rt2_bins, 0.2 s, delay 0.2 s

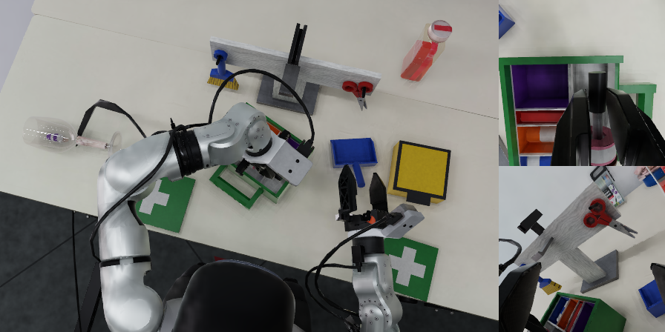R 304 -137 160, 96 28 0, 19 -68 -71, 80. L 290 8 105, -14 -33 -93, -93 37 0, 13. Camera 74 -2 940, 25 6 -97, 24 -97 0

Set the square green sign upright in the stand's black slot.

0 128 128 128 128 128 128 1 128 128 116 128 128 128 255
